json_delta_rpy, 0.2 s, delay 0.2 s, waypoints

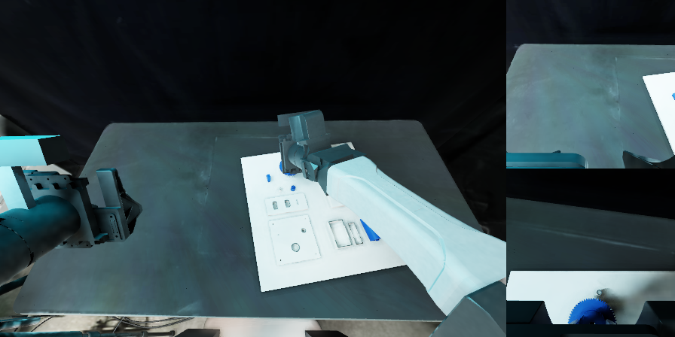R 540 -82 57, 68 11 -73, 17 -99 0, 30. L 338 258 232, 75 2 -67, 2 -100 -1, 74. Camera 232 14 552, 51 3 -86, 1 -100 -2

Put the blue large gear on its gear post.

{"right": {"position": {"x": -1.6, "y": -0.9, "z": -5.1}, "rotation": {"roll": -0.4, "pitch": 1.0, "yaw": 0.0}, "grip": 0.26}, "left": {"position": {"x": -0.1, "y": -0.1, "z": -0.2}}}
